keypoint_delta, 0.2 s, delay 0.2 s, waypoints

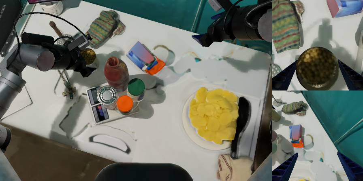R 227 651 373, -43 78 44, 71 0 71, 97. L -200 859 340, 47 82 32, 56 0 -83, 100. Camera 910, 0 97 23, 100 0 0

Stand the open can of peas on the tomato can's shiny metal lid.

R500501499497499500504498505 L499500500471499546532500454
